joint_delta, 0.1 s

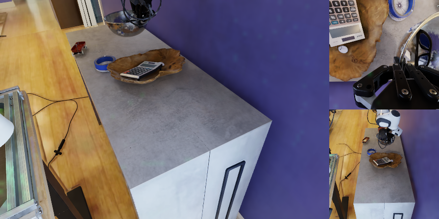R joints 25 26 -6 -112 36 137 -19, 569 259 166, -7 37 -93, -17 91 38, 8. Camera 206 -532 432, 38 67 -64, 84 -53 -6

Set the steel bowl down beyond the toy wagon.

R528522506533490507554492
